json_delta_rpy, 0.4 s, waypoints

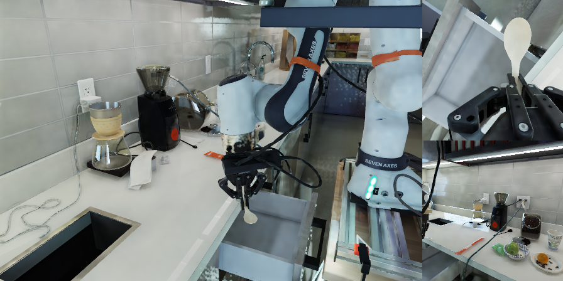R 323 278 35, -12 -2 -99, 83 55 -11, 9. Camera 113 935 491, 40 -84 -36, -90 -43 0

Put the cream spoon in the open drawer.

{"arm": {"position": {"x": -65.3, "y": -72.2, "z": -15.1}, "rotation": {"roll": -3.0, "pitch": 0.3, "yaw": -33.2}, "grip": 0.00}}
